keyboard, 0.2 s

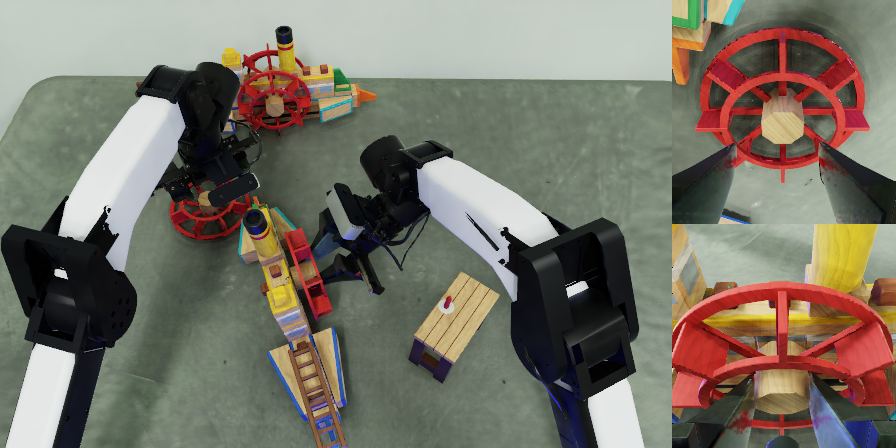R -31 635 375, -75 60 -28, -33 3 94, 31. L -201 635 532, -15 96 24, -83 1 -55, 51. Camera 708, 0 81 58, 100 0 0

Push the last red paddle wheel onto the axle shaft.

R> x31
